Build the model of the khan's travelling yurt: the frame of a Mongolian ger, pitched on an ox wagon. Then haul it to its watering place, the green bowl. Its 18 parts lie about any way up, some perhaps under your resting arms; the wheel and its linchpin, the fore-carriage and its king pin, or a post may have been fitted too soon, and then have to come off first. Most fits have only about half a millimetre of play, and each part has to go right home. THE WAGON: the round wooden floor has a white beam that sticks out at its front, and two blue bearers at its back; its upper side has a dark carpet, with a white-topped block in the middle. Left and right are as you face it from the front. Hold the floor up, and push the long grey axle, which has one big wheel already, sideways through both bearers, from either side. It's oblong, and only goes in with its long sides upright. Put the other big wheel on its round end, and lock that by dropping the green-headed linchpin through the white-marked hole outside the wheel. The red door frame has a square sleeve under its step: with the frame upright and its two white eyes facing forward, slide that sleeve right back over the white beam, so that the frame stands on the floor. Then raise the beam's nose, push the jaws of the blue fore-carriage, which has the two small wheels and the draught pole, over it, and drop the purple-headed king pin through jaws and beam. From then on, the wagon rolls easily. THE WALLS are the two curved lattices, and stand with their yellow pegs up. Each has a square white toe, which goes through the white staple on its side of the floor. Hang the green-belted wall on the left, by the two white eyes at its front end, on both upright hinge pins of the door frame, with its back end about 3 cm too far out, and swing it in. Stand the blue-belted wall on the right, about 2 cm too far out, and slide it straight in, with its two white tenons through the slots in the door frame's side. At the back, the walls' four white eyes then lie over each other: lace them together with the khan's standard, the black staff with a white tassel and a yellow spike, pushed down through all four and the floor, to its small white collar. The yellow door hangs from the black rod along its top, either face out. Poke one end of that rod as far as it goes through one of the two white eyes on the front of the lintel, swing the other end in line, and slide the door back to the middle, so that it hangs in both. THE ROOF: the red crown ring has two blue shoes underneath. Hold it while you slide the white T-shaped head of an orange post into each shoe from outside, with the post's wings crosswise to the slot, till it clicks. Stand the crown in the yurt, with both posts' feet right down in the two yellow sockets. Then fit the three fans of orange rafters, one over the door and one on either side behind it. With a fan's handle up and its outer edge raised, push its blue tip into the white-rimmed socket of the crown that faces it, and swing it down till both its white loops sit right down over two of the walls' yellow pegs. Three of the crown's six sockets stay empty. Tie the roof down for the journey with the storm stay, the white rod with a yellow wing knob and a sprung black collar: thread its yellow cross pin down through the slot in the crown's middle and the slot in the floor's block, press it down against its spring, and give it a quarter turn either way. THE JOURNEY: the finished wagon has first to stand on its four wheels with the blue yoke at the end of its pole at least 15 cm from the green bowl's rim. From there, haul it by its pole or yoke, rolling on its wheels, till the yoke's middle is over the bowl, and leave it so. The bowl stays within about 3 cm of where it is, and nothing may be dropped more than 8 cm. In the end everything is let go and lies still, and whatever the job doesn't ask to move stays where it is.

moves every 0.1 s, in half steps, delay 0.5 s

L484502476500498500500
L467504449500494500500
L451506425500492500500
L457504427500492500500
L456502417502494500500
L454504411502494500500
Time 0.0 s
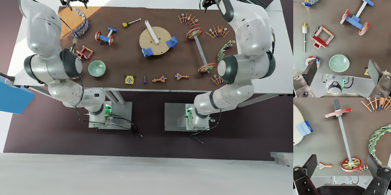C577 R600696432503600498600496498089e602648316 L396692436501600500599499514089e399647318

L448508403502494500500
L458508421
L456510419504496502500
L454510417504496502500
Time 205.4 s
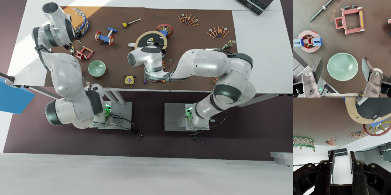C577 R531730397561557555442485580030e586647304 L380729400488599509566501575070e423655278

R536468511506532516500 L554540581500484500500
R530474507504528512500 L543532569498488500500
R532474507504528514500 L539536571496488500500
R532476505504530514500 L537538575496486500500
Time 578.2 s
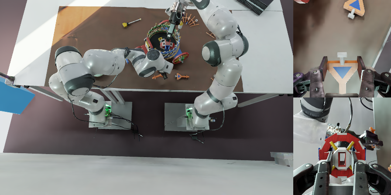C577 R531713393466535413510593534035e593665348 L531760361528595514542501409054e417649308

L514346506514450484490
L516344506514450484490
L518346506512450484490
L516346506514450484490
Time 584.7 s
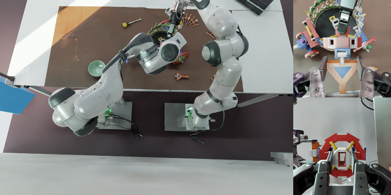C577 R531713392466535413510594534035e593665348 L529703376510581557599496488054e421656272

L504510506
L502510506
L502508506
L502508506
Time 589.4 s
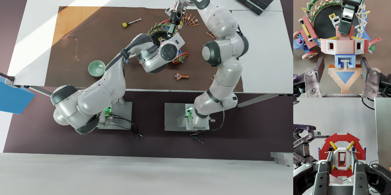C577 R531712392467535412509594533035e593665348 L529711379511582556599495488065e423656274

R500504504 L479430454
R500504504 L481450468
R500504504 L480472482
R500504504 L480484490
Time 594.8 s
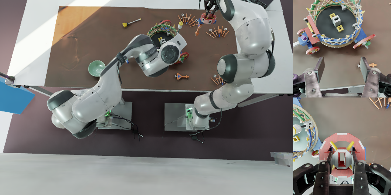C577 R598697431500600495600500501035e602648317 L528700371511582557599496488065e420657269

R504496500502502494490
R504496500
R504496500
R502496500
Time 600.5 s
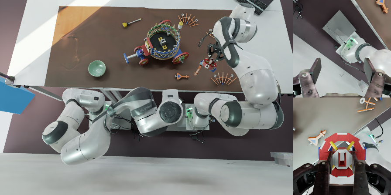C577 R601724365488595472574490433035e600651267 L531706280520596518567473569076e407678241

R417466546486512512490 L499558454482486486500
R415466548486512512490 L499560462482484486500
R411464550486514514490 L501564468480482486500
R399462556484516514490 L505574470478480484500
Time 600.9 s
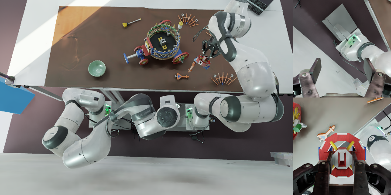C577 R589723371484594470567488427035e599649274 L533718274523596514559475577076e404683237

R419464546486512512490 L503558474482484486500
R415466550486510512490 L502556488482484486500
R409464552486512514490 L504554498480484486500
R399462556486516514490 L506560506478482484500
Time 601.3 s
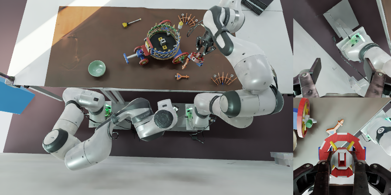C577 R579721376480593468561486422035e599647280 L534729272527596510550477583076e402687234

R417466548488512512490 L502546500482486488500
R413466550488512512490 L504542512482486488500
R407466554486514514490 L508538520484488488500
R397466558486516514490 L513542532482486488500
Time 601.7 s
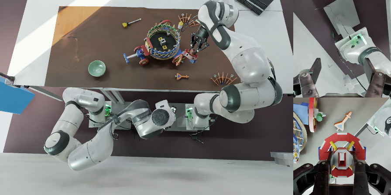C577 R570720380477592467556484419035e599646286 L536738274531595508543479588076e402690233

R415470552488512514490 L512532522484490490500
R411470554488512514490 L515530530484492492500
R405470558488514514490 L519528536484496490500e530502501
R395468562488518514490 L521532546484496490500e538498505
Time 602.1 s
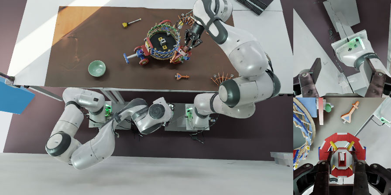C577 R560718384474590466550482415035e598646293 L537746279535594505535482592076e403691232

R411470554490512512490 L517524530486498492500
R409472552490514512490 L517522532486498492500
R405470554488516514490 L521520532486498492500
R393468558486520514490 L523522542484498490500
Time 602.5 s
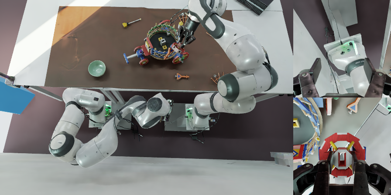C577 R548716390469588464542479412035e598646301 L538753290538592504526485595076e407692232

R411472548488514514490 L519516526484502492500
R407474548488516514490 L521514530484502492500
R401474550486518514490 L523510532484502490500
R391472552486522514490 L527510541482502490500
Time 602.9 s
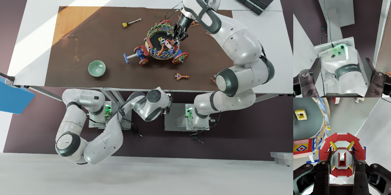C577 R539715394466587464536477410035e597646306 L540757299540592505521486597076e413693233

R409474544488516514490 L524506522482504492500
R407474542486516514490 L525506527482504492505
R401476542486520514490 L531502529482504490500
R391474544484524516490 L539502537480504488500
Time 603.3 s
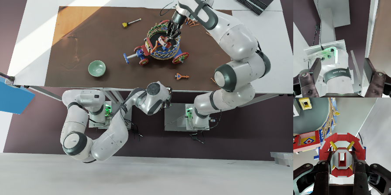C577 R527713399461585465526473407035e595647313 L541761313541591506517486598076e421693234

R407476538486518514490 L540498521482506490500
R407478532486520514490 L544498525482504488500
R405480532484522514490 L549496529482504488500
R395480532484526516490 L551498537482504488500
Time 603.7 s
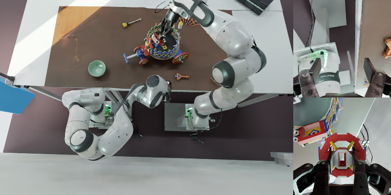C577 R516712403456583465516470406035e594649318 L541765324542591506514488598080e429692238

R413480526486520514490 L548494521484506488500
R414482522484520514490 L551492527484506486500
R412482518484524514490 L553490529482504486500
R404484518482528516490 L553492539482504486500
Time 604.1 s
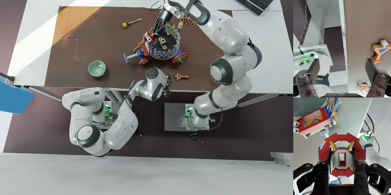C577 R506712405452581467507466406035e592650321 L541767334542591505511490599081e436690242

R420484516486520514490 L552488523484506486500
R418488510484522514490 L556492525484506486500
R418490508484524514490 L560494521484506486500
R418492508484526514490 L562496521484506486500
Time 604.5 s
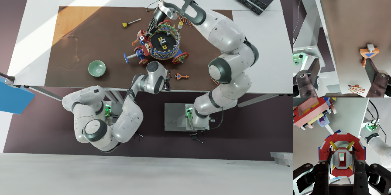C577 R494712406445578470495461408035e590651324 L543770346543590504509491599081e445690249

R430494505486522514490 L560492511484506486500
R450494505488514512490 L560494501484508486500
R468492507492508510490 L560494487484508486500
R480488512494504510490 L560492479486508486500
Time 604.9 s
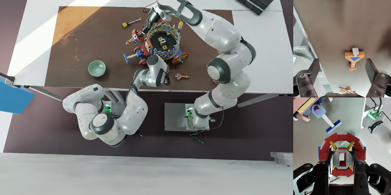C577 R484712407440575473485456412035e589652324 L544773357544590504506493600081e452690256

R482486512494502510490 L561490473486508486500
R482486510494502510490 L559486473488510486500
R482486510494502510490 L557484473488510486500
R484490512496500510490 L555484475490508486500
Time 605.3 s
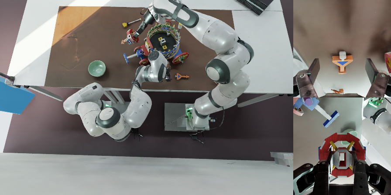C577 R479713406438574475479453414035e588652324 L547777364544590503504494600081e458691262

R490492512498500506490 L555484475490508486500
R492494512 L554482477490508486500
R494494510 L553480475492508488500
R496496504 L549476473492508488500
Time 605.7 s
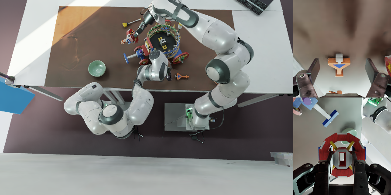C577 R478712406436572474479451415035e588652325 L548780365545589502504496600081e460691265

L547472469492508488500
R500498496 L547472467494508488500
R502500494 L547470465494510488500
R502500494 L545470465494510488500
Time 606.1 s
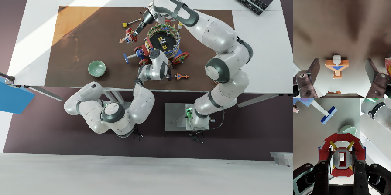C577 R477711407434571474479450416035e588652326 L549781366545589501504497600081e461692266

R504500496 L537476469494508490500
R504500496 L522482476494506494500
R504500496 L508488486496502496500
R504500496 L500490492
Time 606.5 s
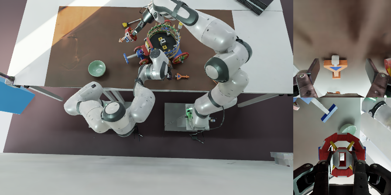C577 R476711408434570474480450416035e587653326 L552781366547588500505497600081e462692267

L496492496
L496496496
L494498496
L494502498
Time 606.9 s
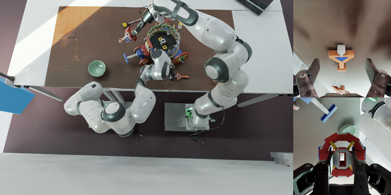C577 R477711407434570474481450415035e587653326 L556779363549587497508499600081e462692267

L494502498
L492504500
L492504500
L494502500
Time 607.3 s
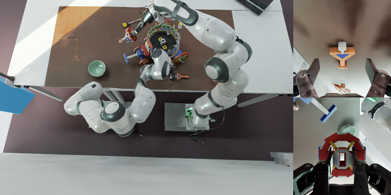C577 R477711407434570473481450415035e587653326 L556778363550586497508499600081e462691267

hold
hold
hold
L510514502
L516528500
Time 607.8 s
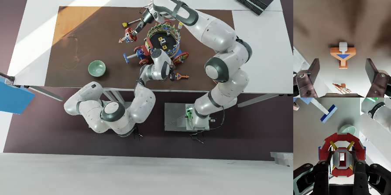C577 R477711407434570473481450415035e587653326 L556778362550587496507500600081e461691267

L522538500
L526542505
L524532512
L526528521
L528526523
L532528523
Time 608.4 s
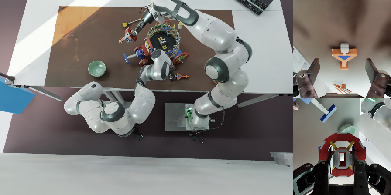C577 R477711407434571474481450415035e587653326 L556779361550586495508501600081e461691267

L532530523
L532532523
L532532523
L528528523506498502500
